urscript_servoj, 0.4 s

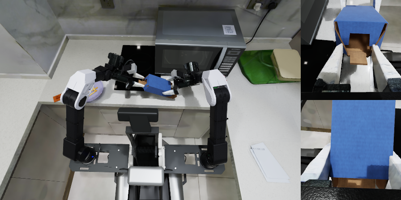R joints 12 129 -75 8 67 -60, 377 -83 126, -2 94 -35, 100 2 1, 81. L joints -22 123 -82 8 -56 44, 371 46 174, 5 -88 -48, -100 -4 -4, 47. Camera -147 -36 888, 49 3 -87, 4 -100 -2
servoj([0.2145, 2.2581, -1.3106, 0.1405, 1.1671, -1.0450]) # right
rq_move(50) # right
servoj([-0.3783, 2.1482, -1.4232, 0.1372, -0.9728, 0.7632]) # left
rq_move(137) # left

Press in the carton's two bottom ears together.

servoj([0.2189, 2.2580, -1.3104, 0.1409, 1.1678, -1.0432]) # right
rq_move(83) # right
servoj([-0.4219, 2.1759, -1.4184, 0.0659, -0.9446, 0.7092]) # left
rq_move(138) # left
